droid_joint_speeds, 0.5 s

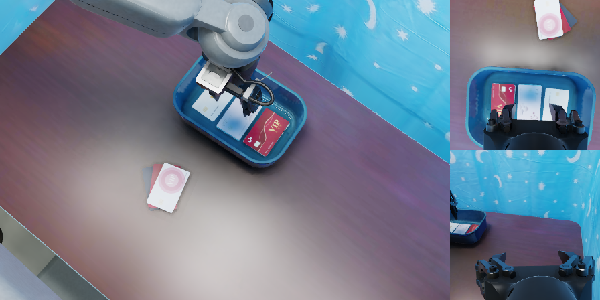R joints 43 -61 -106 137 41 -19 -17, 295 -335 228, 78 22 -59, 27 -96 0, 89. L joints -23 -71 83 -79 13 -18 63, 491 45 100, 0 0 -100, -16 99 0, 59. Camera 166 -211 1092, 24 20 -95, 64 -77 0

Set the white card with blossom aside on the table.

[0.00, 0.00, 0.00, 0.00, 0.00, 0.00, 0.00, 0.00, 0.06, -0.06, -0.02, 0.18, 0.06, -0.13, -0.04, 0.34]
